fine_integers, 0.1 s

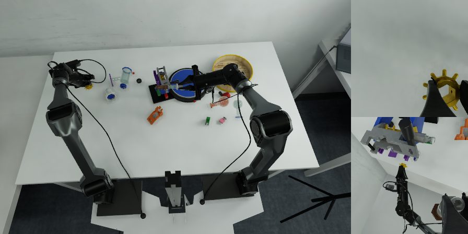R 371 -51 214, 20 82 -53, -93 -2 -38, 14. L 526 433 73, 40 -7 -91, 15 -98 14, 27. Camera -144 -4 924, 46 -1 -89, -6 -100 -1
37132,-5148,21431,-16981,13560,5075,1378,52572,43285,7301,29597,2639,6045,2689

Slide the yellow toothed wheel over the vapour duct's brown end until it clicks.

37137,-5145,21442,-16974,13559,5074,0,51706,38791,8096,28219,3458,5502,1394
